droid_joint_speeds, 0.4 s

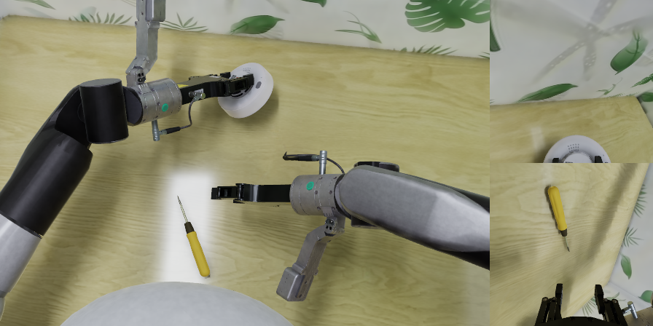R joints 92 46 -123 -107 -32 -17 5, 350 7 113, 8 75 -65, -12 66 74, 43. L joints -33 22 36 -78 -80 44 10, 551 23 94, 51 -66 -56, -27 -74 62, 47. Camera 115 -36 1105, 28 3 -96, 10 -100 0

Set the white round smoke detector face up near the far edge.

[0.23, -0.29, -0.01, -0.46, 0.02, 0.39, 0.82, 0.39, -0.38, -0.10, 0.40, 0.24, 0.51, 0.01, -0.04, 0.96]
